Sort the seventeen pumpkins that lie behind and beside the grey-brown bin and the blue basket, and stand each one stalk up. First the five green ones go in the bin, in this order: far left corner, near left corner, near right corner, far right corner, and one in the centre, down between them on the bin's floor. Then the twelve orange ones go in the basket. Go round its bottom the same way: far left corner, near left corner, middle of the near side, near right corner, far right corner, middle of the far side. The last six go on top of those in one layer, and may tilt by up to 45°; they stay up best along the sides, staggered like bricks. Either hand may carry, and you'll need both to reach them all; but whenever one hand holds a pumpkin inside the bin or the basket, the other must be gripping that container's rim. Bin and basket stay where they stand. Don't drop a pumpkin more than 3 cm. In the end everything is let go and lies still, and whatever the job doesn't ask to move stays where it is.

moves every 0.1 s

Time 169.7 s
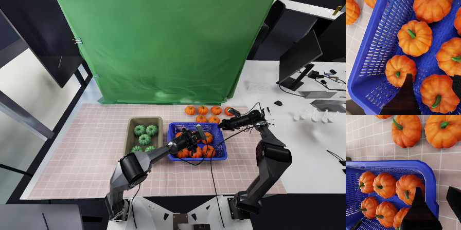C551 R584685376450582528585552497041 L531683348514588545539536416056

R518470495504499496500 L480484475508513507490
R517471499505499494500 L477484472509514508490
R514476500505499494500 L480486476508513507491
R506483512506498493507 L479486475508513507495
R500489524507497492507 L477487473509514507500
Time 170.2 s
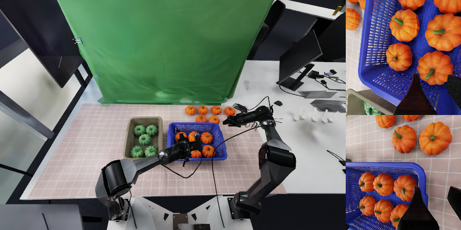C551 R589676377456583533589546502045 L523679336514585551519548414042

R497494524506497493500 L480489476508512506500
R491503529505496493522 L481489479508512506500
R488508535506496492522 L481489479507512506500
R486510541507497491511 L479489477508512506500
R490508531505498493500 L484492484506509505500
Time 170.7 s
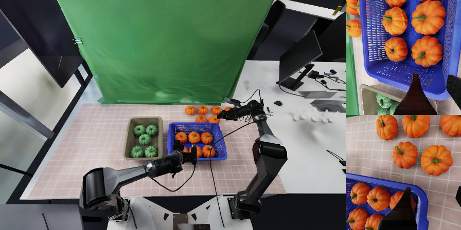C551 R584677390462585537592537510068 L515676326517581557500557418042

R489509531506498493529 L483494485506508505500
R488510534506497492529 L480494483506509506500
R485512540508497491516 L477494479507511507500
R489510530506498493500 L482495485505508506500
R488511530506498494500 L481497487506508506500
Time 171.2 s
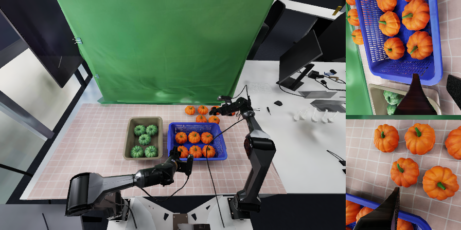C551 R579682402468585542595527517097 L510674319521577560485563424042

R487511533507498493500 L478498486506508507500
R484513539509497492500 L475499483507510508500
R488510529507498493500 L480498488506507506500
R487511529507498493500 L482501492506508506500
R486512533508498492500 L482504494507509507500
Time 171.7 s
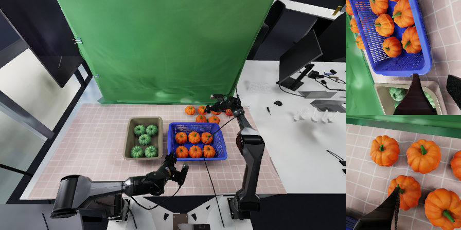C551 R573687414474584547596517522097 L504674313524574563471567432042

R485513537509497492500 L481506494508510507500
R488511527507498494500 L485503496506507505500
R490511522506498495500 L491508504507507505500
R492511521506499495500 L496512509507508505500
R493510521506499495500 L498514511507508505500
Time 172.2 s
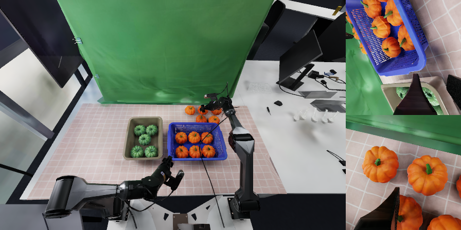C551 R568694423478582552596508527097 L500678313527570566458570443042

R495506515505499496500 L499509509505505504500
R497502509503500498500 L500509509503503504500
R499498506503500499500 L500509509502502503500
R500496505503500499500 L500510509502501503500
R500497504 L499510509502501503500
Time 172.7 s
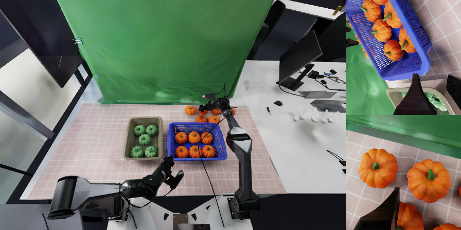C551 R567695425480582554596506527097 L501681316529568567452571448042

R499497504 L499509509501501503500
R499498503 L499509509
R499498503 L499509508501501502500
R499498503 L498508506
R499497503 L497505505
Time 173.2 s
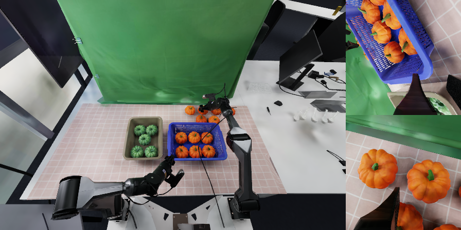C551 R567695425480582554596506527097 L502683318530568567450571451042

R499497503 L497503503
R499497503 L496503503
R499497503 L496503503
R499498503 L496503502
R499498503 L496503502
R500498502 L496503502
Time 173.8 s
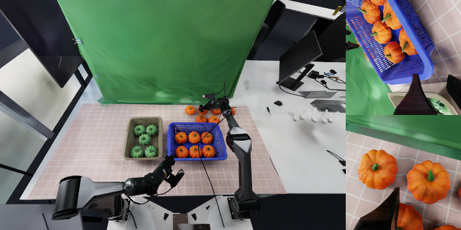C551 R567695426480581554596505527097 L502683318531568567450571451042

R500498502 L496503503
R500498502 L496503503
R500498501 L497503502
R500498501 L497502502
L496502502
R500498501 L497502502
L497502502
L497502502
L497502502
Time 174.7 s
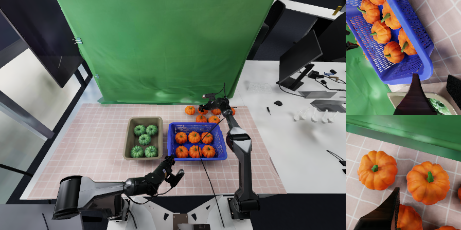C551 R567695426480581555596505527097 L502684318530568567450571451042

L497502502
L497501501
L497501501
L497501501
L497501501
L497501501
L497501501
L498501501
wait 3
R498504505501502498500 L501503504
R497507511502504496500 L503507508
R496518514502505495500 L505512513
R497530515501506495500 L508515515
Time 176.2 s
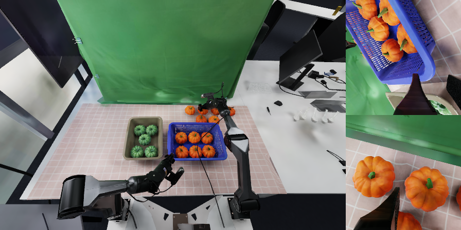C551 R566697429486580558597500524097 L501687322528568568450571450042

R498535511500504497500 L509514514
R501535508499503498500 L508513512
R502526506 L507509509
R502519505 L506506506
R501511503500500500495 L504503503501500500495
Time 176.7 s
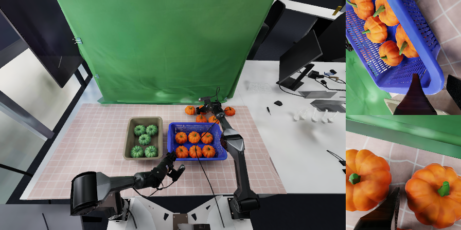C551 R566707431490581557598497521097 L503692326528568568450570450042

R500505503501500500495 L503501501501500500495
R500504502500500500490 L503499501500500499490
R500504501500500501490 L502499501500500499490
R500504500500500500490 L502499500500500500490
R501505500499500500490 L502499500500501500490
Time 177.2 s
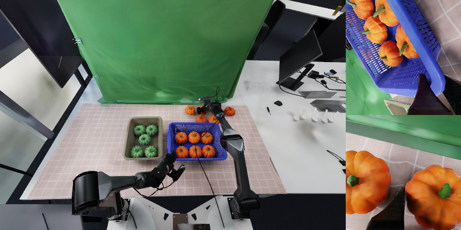C551 R566708432490581558598497521080 L503692326528568568450571450024

R500504500499500501490 L502499500500501500490
R500503500499500500490 L502499500500500500490
R501504500499500500490 L502499499500501500491
R501505499499500500490 L501499500500500500495
R501505499499500500490 L501499500500500500495
